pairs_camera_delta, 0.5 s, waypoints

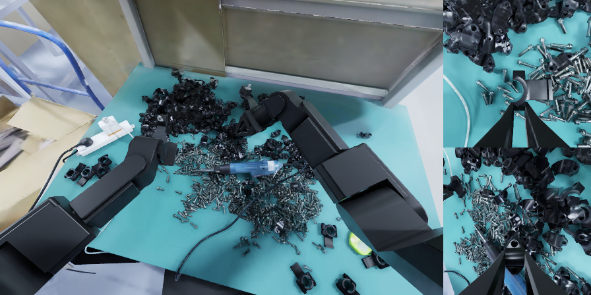R 59 -50 630, -59 40 70, 66 -26 70, 21. L -184 23 636, -5 11 99, 99 14 3, 12. Base. Camera 629, 0 -49 -87

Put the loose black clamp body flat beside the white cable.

R: position x=-29 y=+5 z=-14 rotation rx=-8.6 ry=-7.6 rz=+10.8 grip=-12 | L: position x=-24 y=+20 z=-12 rotation rx=+1.3 ry=+12.2 rz=+15.9 grip=-12 | base forward=+0 left=+0 turn_left=+0.0
